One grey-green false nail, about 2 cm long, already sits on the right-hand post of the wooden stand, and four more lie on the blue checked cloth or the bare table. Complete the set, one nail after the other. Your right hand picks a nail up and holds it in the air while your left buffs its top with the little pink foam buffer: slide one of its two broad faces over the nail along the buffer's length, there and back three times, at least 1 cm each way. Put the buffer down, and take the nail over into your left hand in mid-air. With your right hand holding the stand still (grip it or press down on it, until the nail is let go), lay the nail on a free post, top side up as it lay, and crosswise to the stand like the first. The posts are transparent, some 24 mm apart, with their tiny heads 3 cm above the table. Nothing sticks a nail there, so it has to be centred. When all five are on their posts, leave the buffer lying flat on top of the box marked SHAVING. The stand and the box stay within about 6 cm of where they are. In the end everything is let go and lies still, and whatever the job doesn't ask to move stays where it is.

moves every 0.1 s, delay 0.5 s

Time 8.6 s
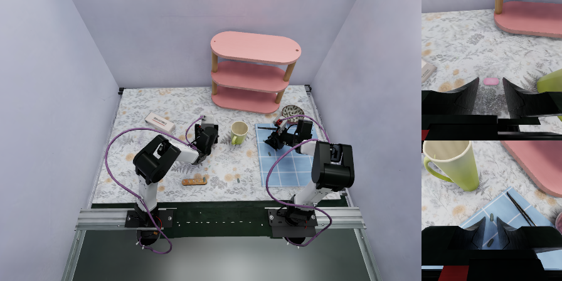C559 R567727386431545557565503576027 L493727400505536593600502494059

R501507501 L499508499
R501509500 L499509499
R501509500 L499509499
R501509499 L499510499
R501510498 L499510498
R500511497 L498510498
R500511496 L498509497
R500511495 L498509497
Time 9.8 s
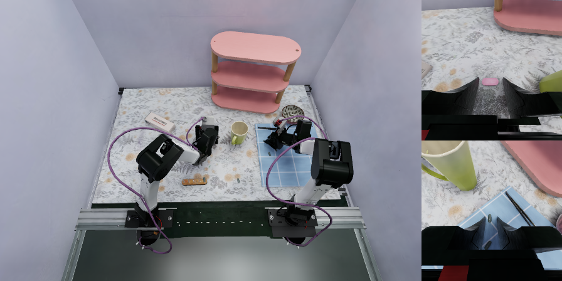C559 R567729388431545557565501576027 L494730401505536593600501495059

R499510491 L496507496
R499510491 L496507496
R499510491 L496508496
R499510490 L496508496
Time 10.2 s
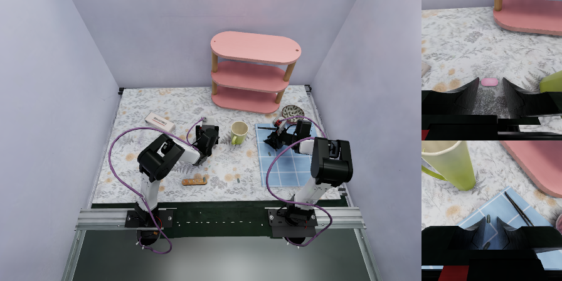C559 R567730389431544558565501576027 L494731401505535594600501495059

R499510490 L496508496
R499510490 L496507495
R499510490 L496507496
R499510491 L496506496
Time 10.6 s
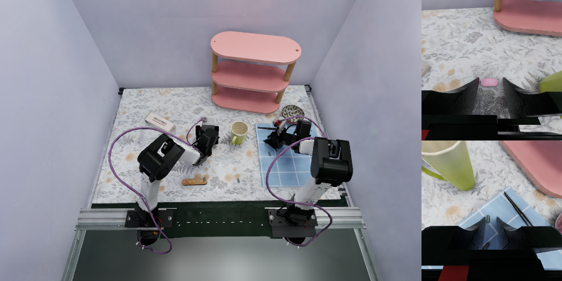C559 R567730389431544558565500576027 L494730401505535594600501495059

R499509492 L497505497
R500505496 L497505497
R500503498 L497505497
R500503498 L497505497
R501503498 L497505497
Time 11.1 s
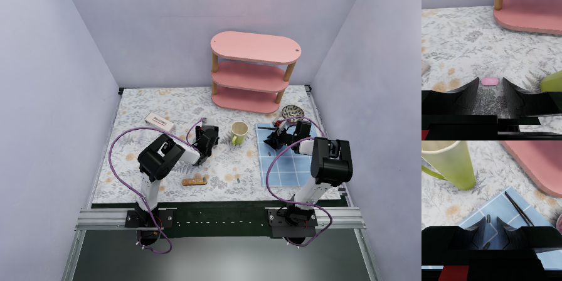C559 R567731387431545557565501576027 L494731401505535594600501495059

R500503498 L498504498
R500503498 L499502499
R501503498
R501502498
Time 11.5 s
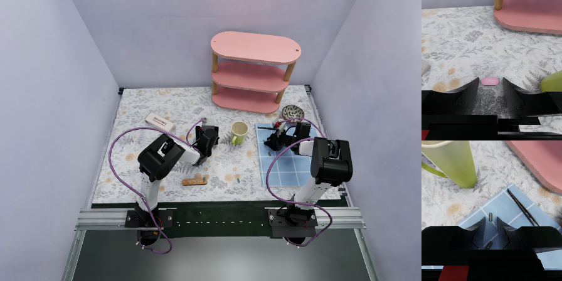C559 R567732387431545557565502576027 L494731400505535594600501495059

R500502498
R500503498
R500503498
R501503498
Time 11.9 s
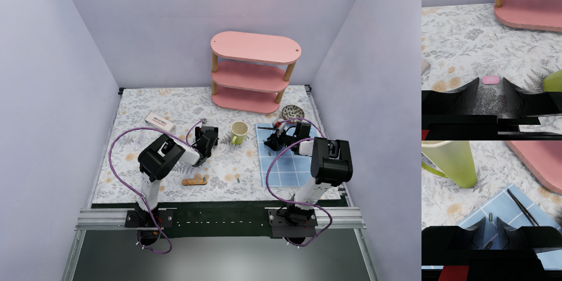C559 R567732387431545557564502576027 L493732400505536593600502495059

R500503498
R500503498
R500502499
R500501500
R500502500
R500502500
R500502500
R500502500
R500502500
R500502500
R500502500
R500502500
R501502500
R501502499
R501502499
R501502499
R501502499
R501502499
R501502499
R501502499
R501502499
R500502499
R501502499
R501502499
R500500500500500500500
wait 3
R500500500500500500480 L500500500500500500469
R500500500500500500480 L500500500500500500469
R500500500500500500486 L500500500500500500477
L500500500500500500493
L500500500500500500493
L500500500500500500493
hold
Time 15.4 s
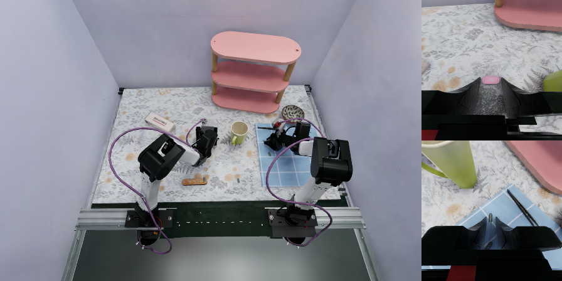C559 R567732387431544557564501577007 L493732400505536593600502495036

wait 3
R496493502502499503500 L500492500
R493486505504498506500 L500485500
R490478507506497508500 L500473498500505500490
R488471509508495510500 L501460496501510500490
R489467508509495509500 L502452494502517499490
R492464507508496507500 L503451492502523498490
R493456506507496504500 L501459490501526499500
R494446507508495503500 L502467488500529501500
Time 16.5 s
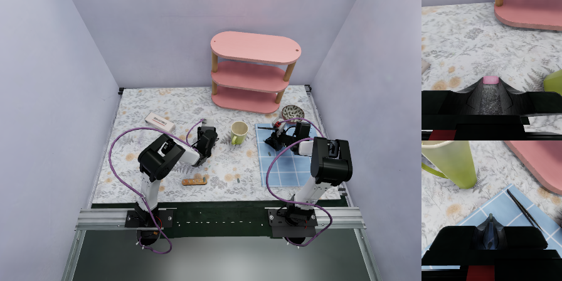C559 R566731387431544558565502576007 L493732399504537593600503494036

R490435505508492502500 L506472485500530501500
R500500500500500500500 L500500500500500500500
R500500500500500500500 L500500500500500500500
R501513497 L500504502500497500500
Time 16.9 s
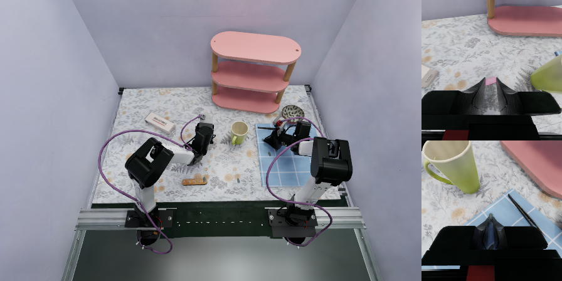C559 R565728387428539557563506577007 L492719397519535592598500480026

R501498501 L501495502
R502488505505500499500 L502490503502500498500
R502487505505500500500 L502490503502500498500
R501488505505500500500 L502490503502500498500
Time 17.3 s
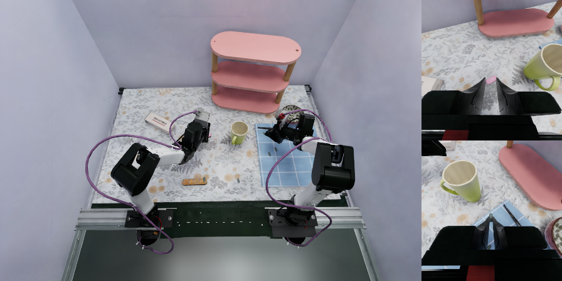C559 R564720390427537557562503578007 L491716396530536588594501467026

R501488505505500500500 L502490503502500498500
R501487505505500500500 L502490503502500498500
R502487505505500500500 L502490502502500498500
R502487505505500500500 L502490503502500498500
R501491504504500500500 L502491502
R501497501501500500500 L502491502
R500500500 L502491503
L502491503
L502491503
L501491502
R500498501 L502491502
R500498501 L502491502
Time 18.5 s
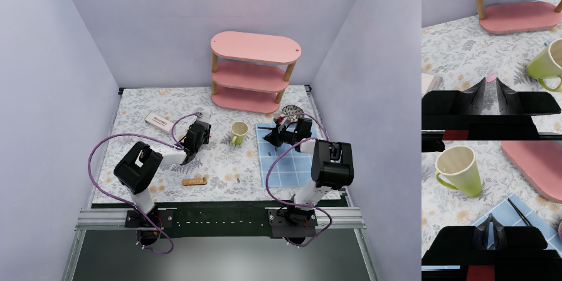C559 R564724388427540555562508578007 L491718395529538588595502468026

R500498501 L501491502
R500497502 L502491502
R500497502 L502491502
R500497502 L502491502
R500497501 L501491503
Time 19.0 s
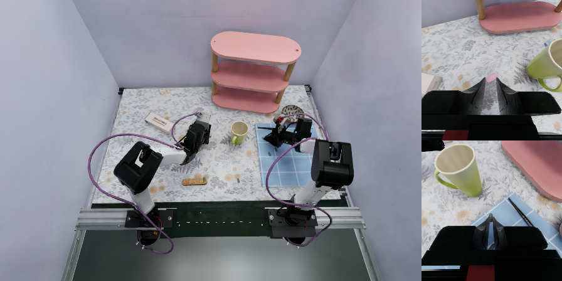C559 R564725387427540555563508578007 L491718395529538588595502468026

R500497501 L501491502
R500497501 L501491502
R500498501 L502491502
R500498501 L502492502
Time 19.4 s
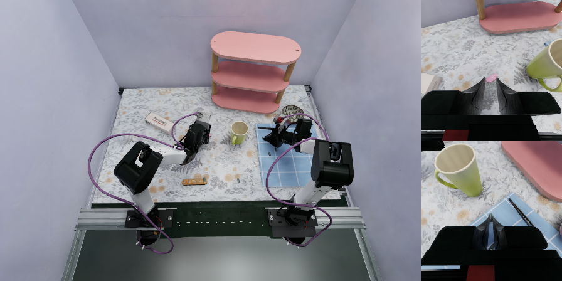C559 R564725388427540555563508578007 L491718395529538588595502468026

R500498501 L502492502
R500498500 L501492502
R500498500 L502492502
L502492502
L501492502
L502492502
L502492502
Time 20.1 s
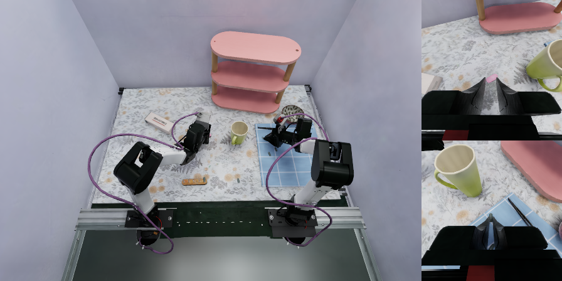C559 R564725388427540555563507578007 L491718395529537588595501468026

L501492502
L501492502
L502492502
R500498500 L501492502
L501492502
L501494502
R500498500 L500498501501500499500
R500498501 L500500500500500500500
R500498501
R500498501
R500498501
R500498501
R500498501
R500498501
R500498501
R500498501
R500498501
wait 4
L500505502500498500533
L501509504500496500533
L501512505500489500525
L502514506500482500500
L503514507501477499500
L502513507501474499500
L496514506500472500500
L492517505499470501500
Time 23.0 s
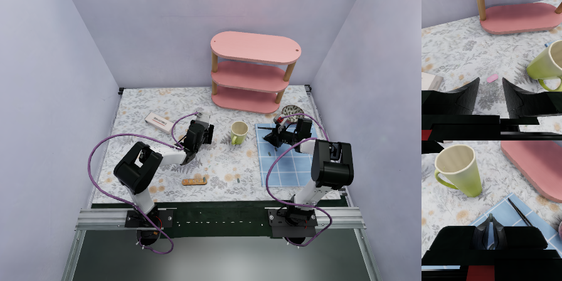C559 R564725388427540555563507578007 L490718396526537589596502471058

L490519503498472502500
L490521501498475502500
L488522499497480503500
L488523497497486504500
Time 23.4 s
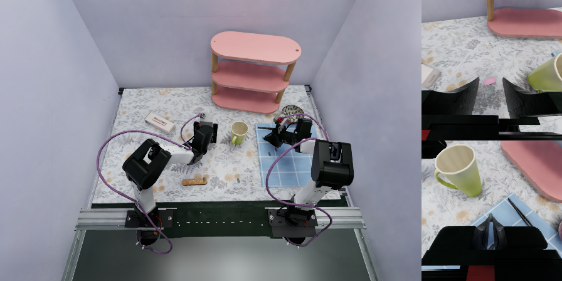C559 R564725388427540555563507578007 L494720398509535593600500490058

L490523496497491504500
L493521496497494504500
L495517496498496504500
L496514497498497504500
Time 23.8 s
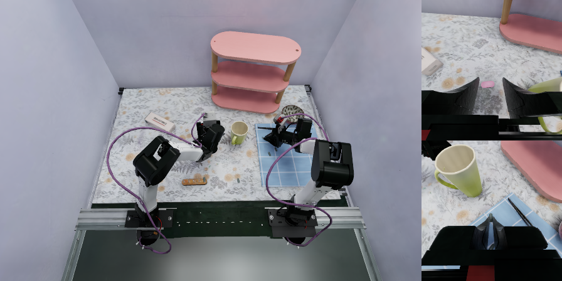C559 R564725388427540555563507578007 L494721400491534594599498510058

L497512497498498504500
L498512497498498504500
L498512497498499504500
L498512497498499504500
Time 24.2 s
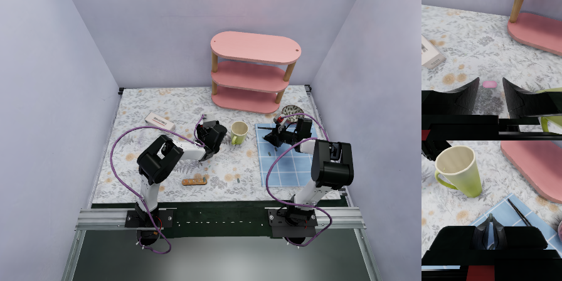C559 R564724388427540555563507578007 L492724400483535592598498519058

L498512497498499504500
L498513497498499504500
L498512497498499504500
L498512497498499504500
L498512497498499504500
L498512497498499504500
L498512497498499504500
L498511497498499503500
L499508498498499503500
L499503499
R500500499499500500506
hold
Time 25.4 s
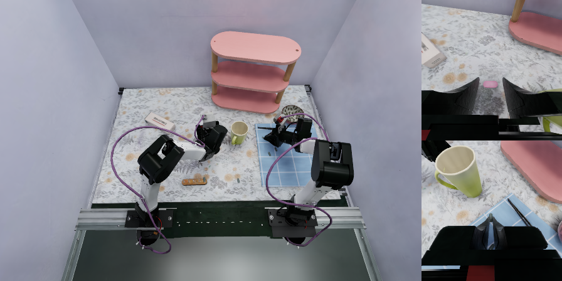C559 R564724388427540555563507578007 L492724400482534592598499520058

hold
hold
R500501498
R500501499
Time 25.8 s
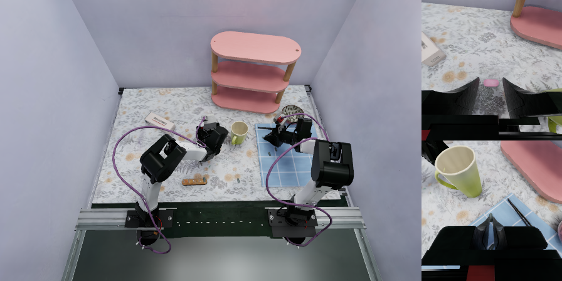C559 R564724388427540555563507578007 L492727400481535592598501520058

hold
hold
hold
hold
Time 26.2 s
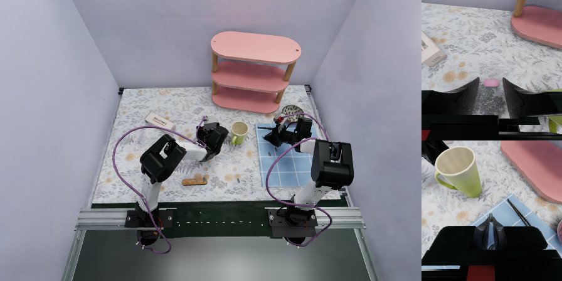C559 R564724388427540555563507578007 L492727400480535591598502520058

hold
L500502500
L500505499
L501507499501501499500
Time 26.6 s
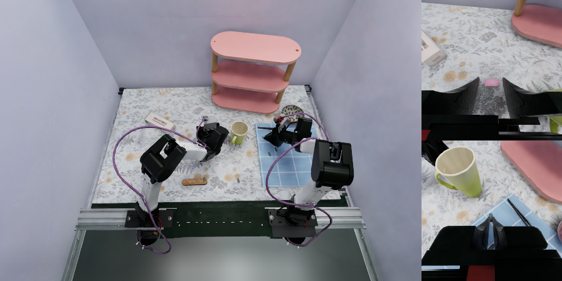C559 R564724388427540555562507578007 L492727399480536591598503520058

L501508499
L501508499
L500509498501502499500
L499510496
L499511495
L499510496
L499510497
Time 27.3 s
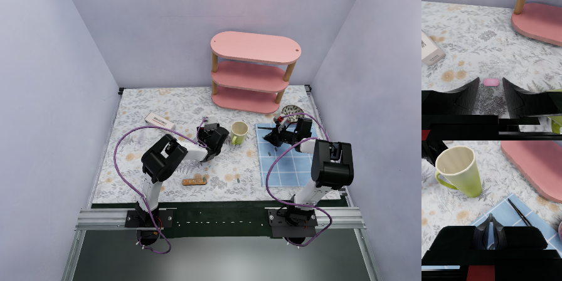C559 R564724388427540555562508578007 L492728400480536591598502520058

L498509497
L498508496
L498507496
L497506496
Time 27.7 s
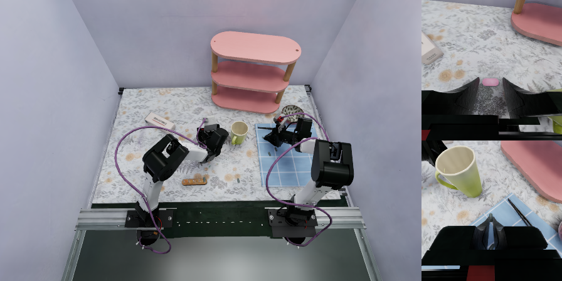C559 R564724388427540555562508578007 L492730400481535592598501520058

L497506496
L497506496
L497506497
L498506497
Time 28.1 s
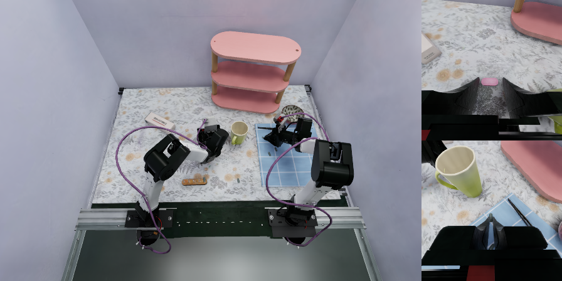C559 R564724388427540555562508578007 L493731400481535592598501520058

L498505497
L499504498
L499503498
L499504498
